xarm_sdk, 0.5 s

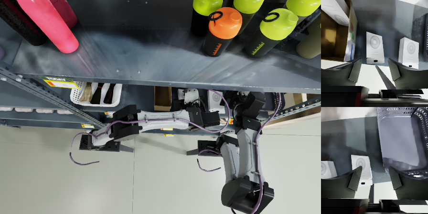R 251 -364 96, 83 -11 -55, -12 -99 2, 86. L 202 -138 83, 81 4 -59, 13 -99 11, 87. Camera -59 -11 831, 31 1 -95, 5 -100 0
right.set_servo_cartesian([251.4, -364.3, 96.4, 177.8, -56.6, -5.0])
right.set_gripper_position(845)
left.set_servo_cartesian([202.1, -137.6, 82.5, 169.4, -53.3, 15.9])
left.set_gripper_position(850)

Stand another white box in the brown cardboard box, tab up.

right.set_servo_cartesian([251.5, -357.6, 100.1, 179.4, -57.9, -4.0])
right.set_gripper_position(850)
left.set_servo_cartesian([221.8, -140.7, 69.0, 170.5, -55.5, 16.4])
